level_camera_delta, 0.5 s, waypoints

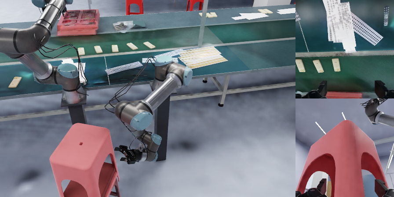R -186 1208 1004, -73 -56 -40, -49 2 87, 88. L -618 587 1677, -8 88 48, -99 0 -17, 87. Camera 1016, 0 61 79, 100 0 0

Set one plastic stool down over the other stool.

done
